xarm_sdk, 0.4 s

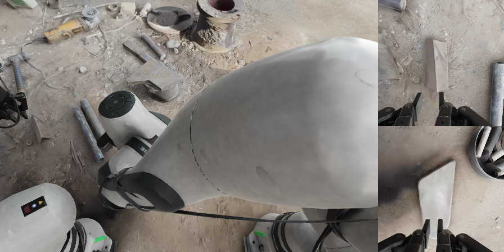R 224 115 98, 1 0 -100, 81 -58 1, 15. L 390 557 135, 0 0 -100, 50 -87 0, 29. Camera -1 3 759, 49 -5 -87, -3 -100 4
right.set_servo_cartesian([223.6, 114.9, 98.3, 179.6, 0.0, 54.3])
right.set_gripper_position(146)
left.set_servo_cartesian([389.5, 557.3, 134.8, 179.9, -0.1, 29.8])
left.set_gripper_position(279)

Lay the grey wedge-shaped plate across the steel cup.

right.set_servo_cartesian([227.9, 121.1, 74.2, 179.6, 0.0, 54.7])
right.set_gripper_position(644)
left.set_servo_cartesian([389.4, 557.3, 134.9, 180.0, -0.2, 29.8])
left.set_gripper_position(278)
